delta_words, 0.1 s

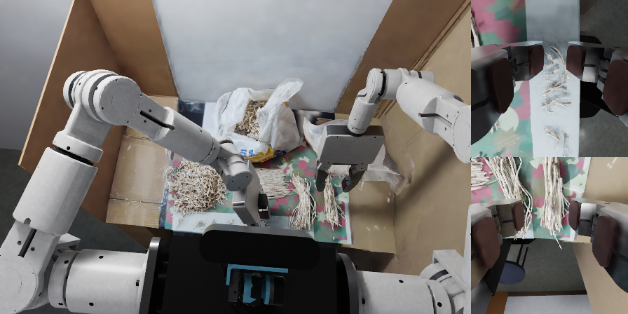R 333 1134 361, 3 97 -23, 100 -4 -6, 70. L 121 1246 264, 32 92 -21, -12 -18 -98, 33. Camera 1266, 2 93 38, 100 -2 0

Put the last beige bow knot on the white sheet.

R right 0 tipaway 0 close 1 L down 1 away 1 tipaway 0 open 8
